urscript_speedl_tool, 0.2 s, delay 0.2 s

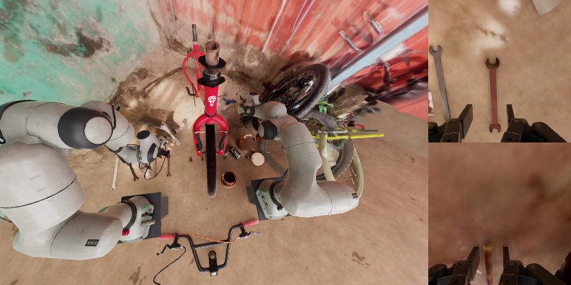R 381 1092 573, 10 97 -23, 94 -1 35, 32. L -347 976 190, 3 99 -16, 99 -1 11, 45. Camera 1106, 6 95 31, 100 -6 0

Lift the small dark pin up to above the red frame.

speedl(in_tool([0.000, 0.000, -0.002, 0.00, 0.00, 0.00]), a=5) # right
rq_move(161) # right
speedl(in_tool([-0.003, -0.001, 0.002, 0.00, 0.00, 0.00]), a=5) # left
rq_move(126) # left
